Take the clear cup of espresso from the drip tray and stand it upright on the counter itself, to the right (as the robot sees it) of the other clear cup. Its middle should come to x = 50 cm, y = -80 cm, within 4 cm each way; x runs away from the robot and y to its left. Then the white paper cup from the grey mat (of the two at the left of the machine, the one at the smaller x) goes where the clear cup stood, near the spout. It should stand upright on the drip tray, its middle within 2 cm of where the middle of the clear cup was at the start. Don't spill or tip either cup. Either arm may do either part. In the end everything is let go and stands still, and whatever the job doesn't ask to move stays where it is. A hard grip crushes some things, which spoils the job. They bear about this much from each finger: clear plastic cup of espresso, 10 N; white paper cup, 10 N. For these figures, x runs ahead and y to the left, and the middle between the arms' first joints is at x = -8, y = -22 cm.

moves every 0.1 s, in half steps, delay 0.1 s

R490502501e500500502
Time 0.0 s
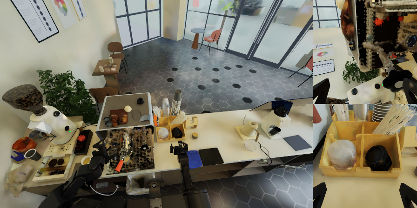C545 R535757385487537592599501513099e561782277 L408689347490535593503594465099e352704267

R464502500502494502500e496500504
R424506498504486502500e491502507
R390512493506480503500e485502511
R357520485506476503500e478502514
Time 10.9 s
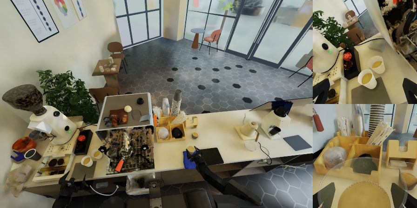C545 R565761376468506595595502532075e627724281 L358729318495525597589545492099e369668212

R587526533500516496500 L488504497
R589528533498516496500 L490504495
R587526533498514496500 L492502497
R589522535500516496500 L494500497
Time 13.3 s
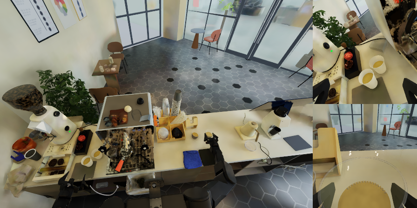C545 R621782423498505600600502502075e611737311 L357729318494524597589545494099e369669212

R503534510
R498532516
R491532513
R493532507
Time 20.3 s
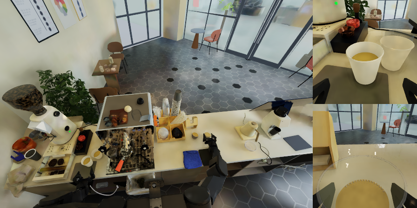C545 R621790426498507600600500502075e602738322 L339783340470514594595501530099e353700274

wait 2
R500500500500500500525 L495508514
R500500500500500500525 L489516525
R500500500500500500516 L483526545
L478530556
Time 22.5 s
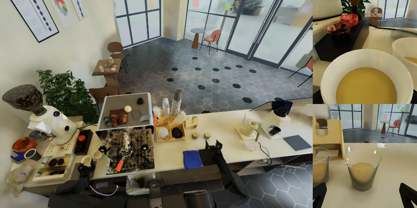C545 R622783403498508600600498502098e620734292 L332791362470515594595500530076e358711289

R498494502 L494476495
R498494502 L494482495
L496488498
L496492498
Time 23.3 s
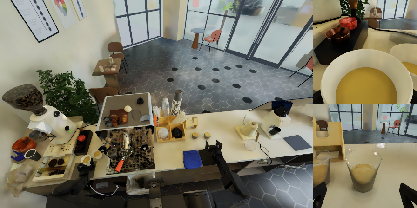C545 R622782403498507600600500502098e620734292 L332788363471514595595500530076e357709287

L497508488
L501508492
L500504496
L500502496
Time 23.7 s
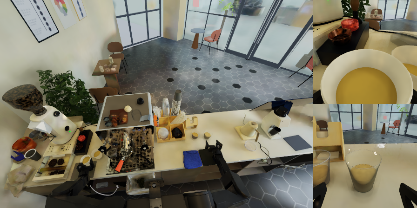C545 R622782403498507600600500502098e620734292 L332788362470514594595500530076e357709286

hold
hold
hold
hold
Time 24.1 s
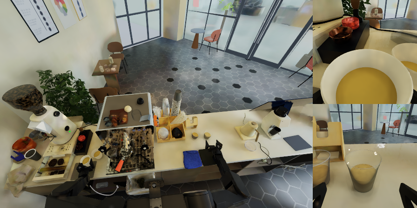C545 R622782403498507600600500502098e620734292 L332788361470515594595500530076e356709286

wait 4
L502488498
L503474494500502500500
L520458484502506500500
L532446479504508500500
L553452475504512496500
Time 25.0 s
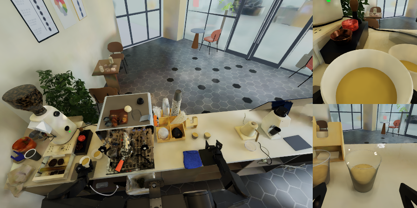C545 R622782403498507600600500502098e620734292 L333784358472515595596502528076e355705282

L565464470502514496500
L568468469500514496500
L566470464500514496500
L562468464500514496500
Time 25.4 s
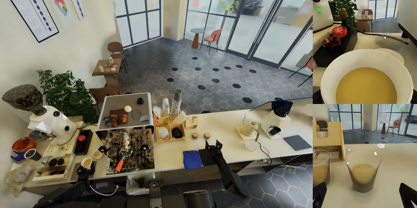C545 R622782403498507600600500502098e620734292 L344776352480514597598501520076e352698274

L562470464500514496500
L562468464500512498500
L562468462500514498500
L564468462500514496500
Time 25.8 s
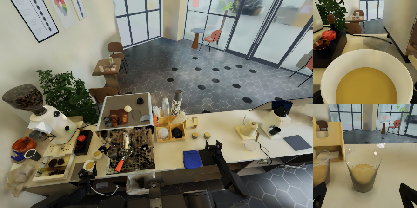C545 R622782403498507600600500502098e620734292 L355770344490514598599502510076e352692266

L560470462500512496500
L566472464500514496500
L568476465500514496500
L573484471498516496500
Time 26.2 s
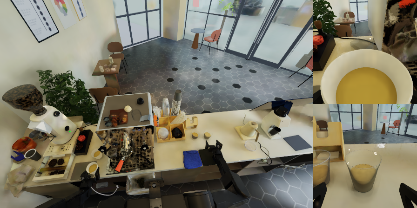C545 R622782403498507600600500502098e620734292 L367764337499513599600501501076e351687260

L576492480498518498500
L580500488496518498500
L581508494496518496500
L586510501499518494500
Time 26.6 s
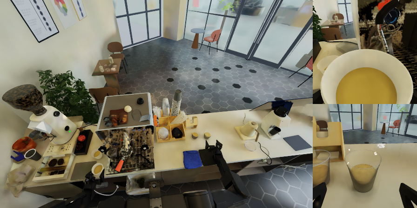C545 R622782403498507600600500502098e620734292 L380761335510513599599502489076e352686259

L590514507497520494500
L589512519496532496500
L575508530498540496500
L560504544500538498500
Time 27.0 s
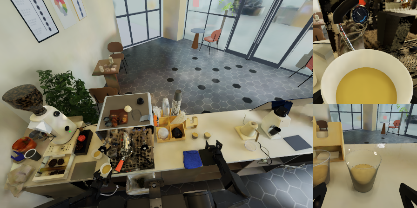C545 R622782403498507600600500502098e620734292 L397763335529516594595499470076e351689263

L546496559506536503500
L552496560506534501500
L554502560504532500500
L553500556504526500500
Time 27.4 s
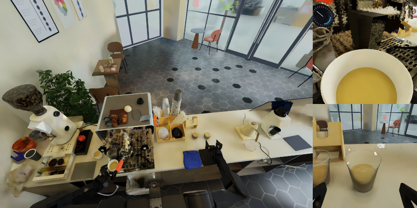C545 R622782403498507600600500502098e620734292 L409764343553516583584498446076e352693269

L549498555506518503500e506534539
L546496545504512500500e507532531
L547502537500508498500
L544508527
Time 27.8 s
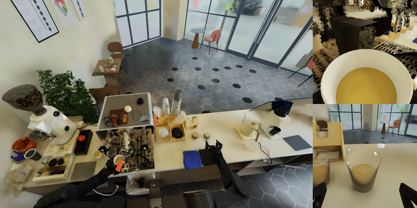C545 R622782403498507600600500502098e620734292 L418763351563515576577500436076e353698276

L539500530
L535496528502498496500
L536494526
L533494513
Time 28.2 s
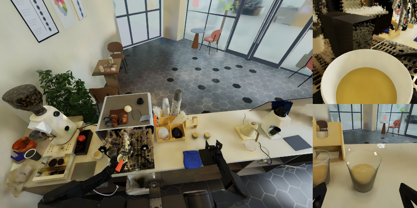C545 R622782403498507600600500502098e620734292 L423765355562516577578501437076e354701281

L529498511
L525500513
L525500513502500498500
L519504508
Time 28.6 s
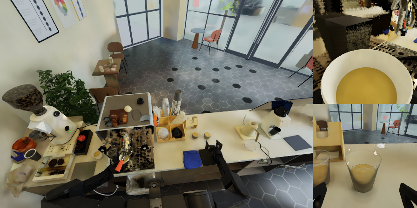C545 R622782403498507600600500502098e620734292 L426765357562515577578501437076e355703283

L516508504
L514512501
L510516503
L506518503
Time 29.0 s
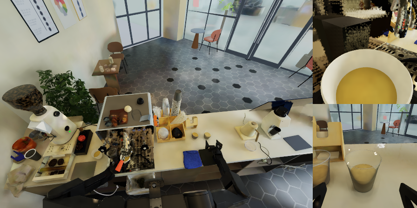C545 R622782403498507600600500502098e620734292 L428765358562514577578501437076e355705284

L504518502
L506514503
L506510503
L508510501
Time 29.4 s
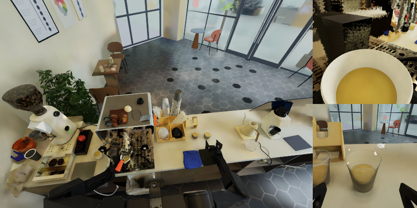C545 R622782403498507600600500502098e620734292 L428767358562514577578500437076e356705285

L506510501
L508510501
L506506503
L502504500
hold
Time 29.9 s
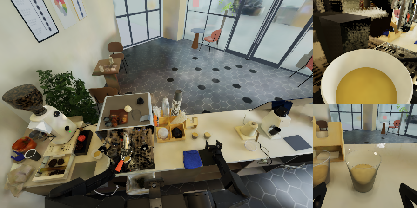C545 R622782403498507600600500502098e620734292 L429767358562513577578500437076e356706286

hold
hold
hold
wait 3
L500500500498500500524
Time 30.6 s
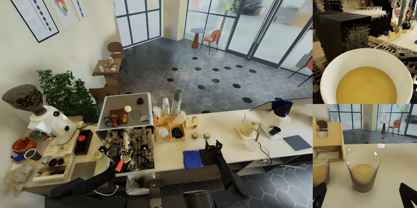C545 R622782403498507600600500502098e620734292 L429767358562514577578500437076e356706286

L500500500498500500524
L500498500500500500514
hold
hold
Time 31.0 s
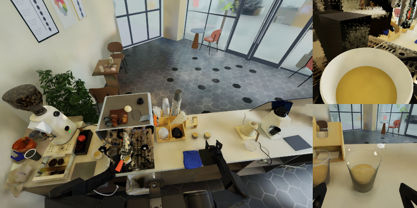C545 R622782403498507600600500502098e620734292 L429767358562514577578500437099e356706286

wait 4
L489498487
L480496476
L462494460
L457494449
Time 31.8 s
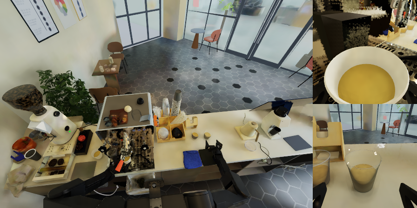C545 R622782403498507600600500502098e620734292 L427767356563513577577500437099e355705284

L470500461
L477500466
L481496466
L474500463
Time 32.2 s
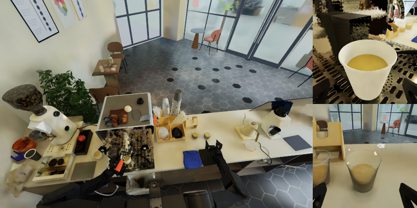C545 R622782403498507600600500502098e620734292 L421766350563513577577500437099e353701278

L475500467
L488500479
L492500481
L492498481
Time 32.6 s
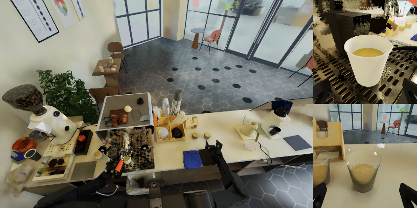C545 R622782403498507600600500502098e620734292 L417766346562514577578501437099e353698274

L488498479
L486500480
L490500481
L490500481
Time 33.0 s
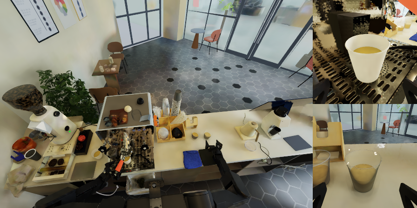C545 R622782403498507600600500502098e620734292 L416765343562514577578500437099e352697272

L492500483
L495500487
L499500492
L501500492
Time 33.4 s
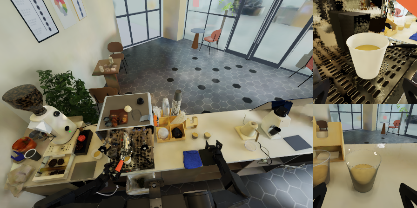C545 R622782403498507600600500502098e620734292 L414765342562514577578500437099e352696271

L499500494
L499500494
hold
hold
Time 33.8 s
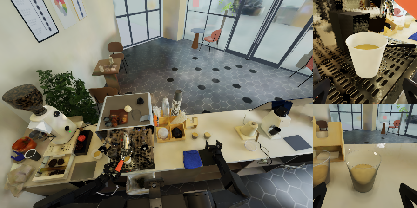C545 R622782403498507600600500502098e620734292 L414765341562514577578500437099e352696271

hold
hold
hold
hold
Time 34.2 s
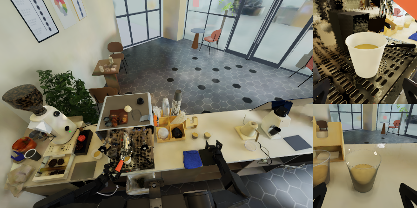C545 R622782403498507600600500502098e620734292 L414765341562514577578500437099e352696271

hold
hold
hold
hold
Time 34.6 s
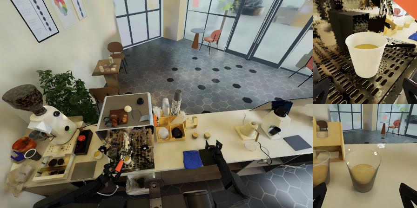C545 R622782403498507600600500502098e620734292 L414765341562514577578500437099e352696271

hold
hold
hold
hold
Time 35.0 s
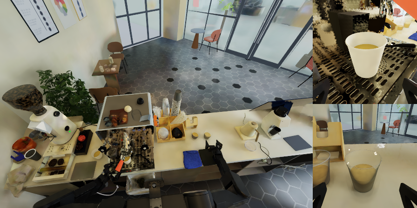C545 R622782403498507600600500502098e620734292 L414765341562514577578500437099e352696271

done
